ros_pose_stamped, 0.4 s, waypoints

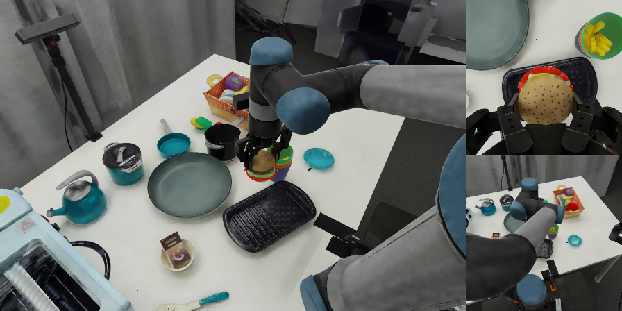R 371 -96 193, 0 0 -100, -54 -84 0, 61. Camera 121 390 757, 40 -58 -71, -82 -57 0
pose: {position: {x: 0.3712, y: -0.0964, z: 0.1930}, orientation: {x: 0.960, y: -0.281, z: -0.002, w: 0.001}}
gripper: {position: 0.0606}

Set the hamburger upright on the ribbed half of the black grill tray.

pose: {position: {x: 0.3468, y: -0.0370, z: 0.0731}, orientation: {x: 0.963, y: -0.268, z: 0.002, w: 0.001}}
gripper: {position: 0.0207}
